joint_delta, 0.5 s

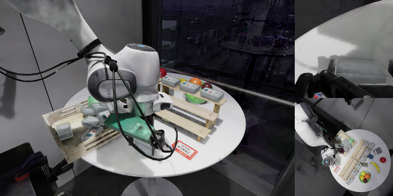R joints -8 15 -12 -137 10 151 -45, 463 -178 25, -1 3 -100, -30 95 3, 83. Camera 200 -490 453, 60 64 -49, 73 -69 -1

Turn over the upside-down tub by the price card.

R600694447823337095681501
